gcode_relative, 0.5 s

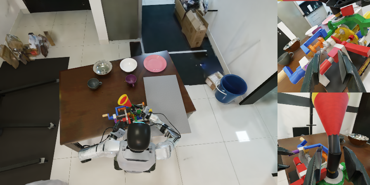R 309 52 193, 35 92 20, 93 -37 5, 38. L 222 127 131, 93 -35 -2, -31 -80 -50, 30. Camera -181 -16 1235, 51 3 -86, 7 -100 0

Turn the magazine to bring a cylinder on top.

T1 G91 G1 X-1.4 Y0.2 Z-0.5 A-0.1 B0.1 C0.1 S37.6
